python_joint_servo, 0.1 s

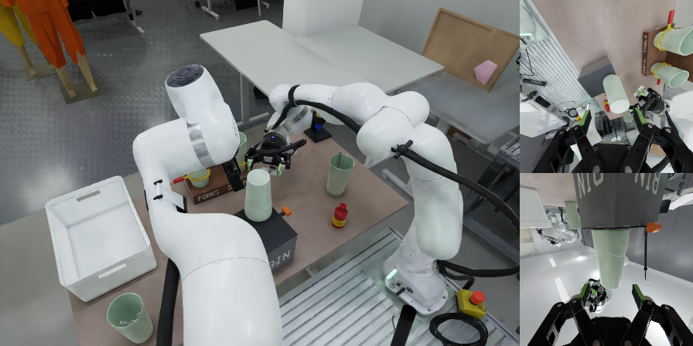R joints 31 27 -24 -103 79 53 48, 406 -56 262, -69 71 12, -72 -70 1, 83. L joints 11 -35 -36 -116 -33 97 -93, 334 75 377, 7 -29 -95, 96 -25 15, 83. Camera -182 337 982, 59 -38 -72, -54 -84 1
right.servo_j([0.547, 0.477, -0.415, -1.805, 1.378, 0.933, 0.835])
right.gripper.move(0.083)
left.servo_j([0.190, -0.616, -0.620, -2.028, -0.579, 1.687, -1.615])
left.gripper.move(0.083)

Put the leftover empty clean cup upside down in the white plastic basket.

right.servo_j([0.540, 0.493, -0.416, -1.793, 1.369, 0.926, 0.822])
left.servo_j([0.240, -0.472, -0.762, -1.866, -0.465, 1.653, -1.701])
